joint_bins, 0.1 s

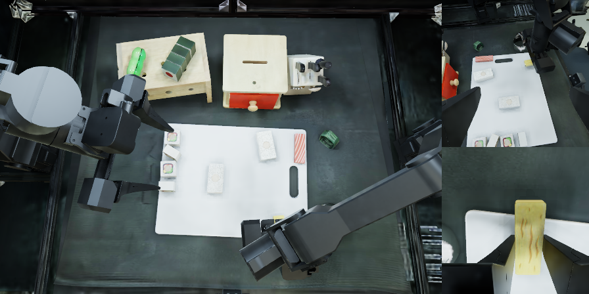R joints 17 121 85 -56 0 -63, -188 -119 34, 1 -3 -100, -4 100 -3, 22. L joints -1 71 79 -48 0 0, -71 109 310, -16 -75 -65, -98 20 1, 86. Camera -177 19 760, 26 -1 -97, -2 -100 0

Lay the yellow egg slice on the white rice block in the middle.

128 127 130 125 128 128 49 128 128 128 128 128 128 255
